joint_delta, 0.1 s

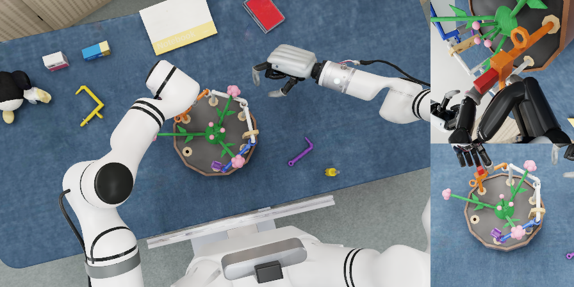R joints 60 -65 -11 -77 -98 56 52, 411 -136 207, -46 70 -55, 80 60 9, 32, tips -22 100 118, -37 127 139, -30 83 79, -44 83 63, -60 81 54. L joints -98 -87 -17 -46 -111 59 114, 433 52 153, -29 -73 -62, 62 35 -70, 21, tips 16 99 119, 42 119 139, 32 81 77, 43 81 61, 56 86 48. Camera 225 42 1008, 10 -2 -99, -24 -97 0

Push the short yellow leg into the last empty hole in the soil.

R454487483513486532474507i500500500 L499500490532490518529506t500500499
